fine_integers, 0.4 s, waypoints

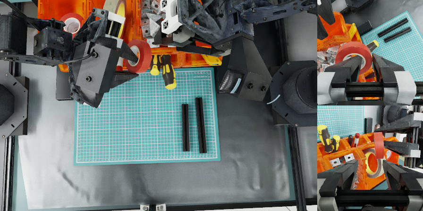R 21 -55 403, 1 64 -76, -2 76 64, 42. L -1 16 353, 1 -70 -72, -87 35 -35, 16. Camera -158 -29 810, 18 0 -98, -4 -100 -1
2094,-5506,40331,-252,29312,10706,4162,-150,1585,35264,13138,-22603,9228,1630

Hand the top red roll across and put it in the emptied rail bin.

2991,-4396,39913,-52,29285,11759,4244,-154,1514,35325,13113,-22563,9280,0
